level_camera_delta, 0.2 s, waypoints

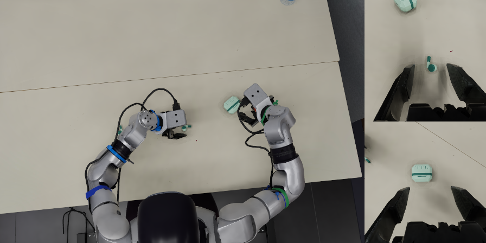R 212 1014 265, -33 85 40, 76 -1 65, 71. L 6 1066 212, 71 70 5, 9 -2 -100, 53. Camera 1089, 0 98 21, 100 0 0

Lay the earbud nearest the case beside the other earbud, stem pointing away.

R504498498501501501501 L502509498500500501499
